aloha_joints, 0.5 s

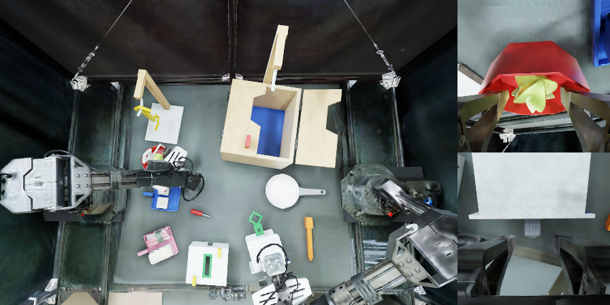R joints 38 18 2 -9 73 117, -243 -122 102, 16 3 -99, 26 -96 1, 42. L joints 8 16 34 22 71 24, 113 258 37, 29 51 -81, -87 49 0, 57. Camera -1 1 881, 17 2 -98, 0 -100 -2
[0.148, 0.271, 0.601, 0.380, 1.239, 0.419, 0.92, 0.669, 0.316, 0.039, -0.157, 1.267, 2.045, 0.68]

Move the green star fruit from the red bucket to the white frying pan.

[0.152, 0.281, 0.601, 0.386, 1.242, 0.414, 0.85, 0.669, 0.316, 0.039, -0.157, 1.267, 2.045, 0.69]
